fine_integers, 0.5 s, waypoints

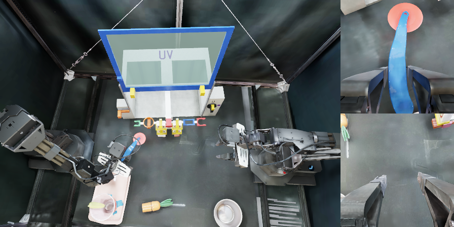R -5 -184 223, -4 65 -76, 100 -4 -8, 41. L -12 200 62, 60 -30 -75, -42 -91 2, 25. Camera -192 -4 1000, 39 2 -92, 6 -100 1
-474,-18383,22286,-18515,-17329,-5917,4065,-1184,19999,6181,27199,-5853,10292,2529

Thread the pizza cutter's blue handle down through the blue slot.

-981,-17517,21640,-18299,-14299,-5799,3970,-4880,14278,8553,24778,-4806,13032,0
